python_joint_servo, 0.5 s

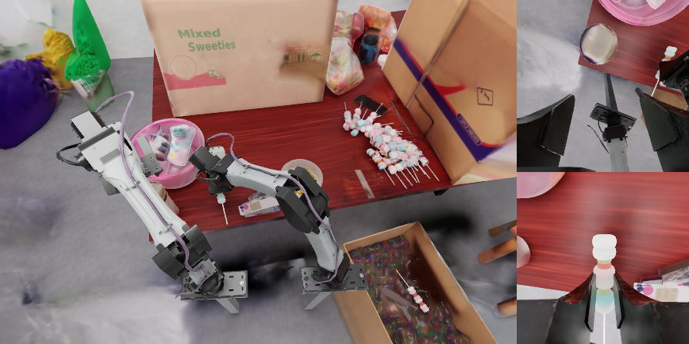R joints 52 118 94 -40 14 37, 309 172 756, 46 20 -87, 22 -97 -10, 21. L joints 39 85 109 -87 7 10, 225 353 985, 44 20 -88, 45 -89 2, 87. Camera -174 36 1618, 54 -1 -84, -5 -100 -3
right.servo_j([0.910, 2.054, 1.644, -0.695, 0.245, 0.652])
right.gripper.move(0.021)
left.servo_j([0.675, 1.482, 1.910, -1.511, 0.114, 0.168])
left.gripper.move(0.087)

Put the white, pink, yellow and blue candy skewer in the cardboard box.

right.servo_j([0.911, 2.017, 1.647, -0.712, 0.251, 0.658])
right.gripper.move(0.019)
